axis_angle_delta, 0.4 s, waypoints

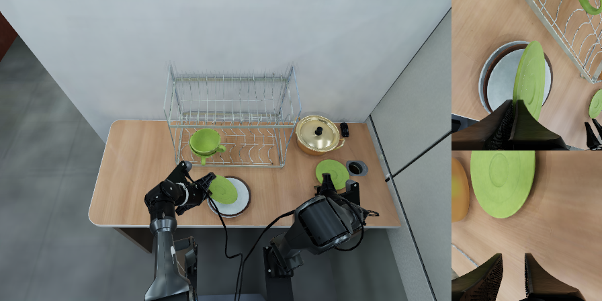R 219 -307 52, 64 7 -77, -76 -13 -64, 23. L 174 81 133, 36 -45 -82, 51 -64 58, 5. Camera -141 29 936, 51 -1 -86, 1 -100 1

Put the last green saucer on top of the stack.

right position: -0.2 -7.3 -0.6; rotation: 0.13 -0.12 -0.98 17.1; gripper: 2.4
left position: 0.6 -2.9 -2.0; rotation: 0.01 0.09 -1.00 6.7; gripper: 0.0
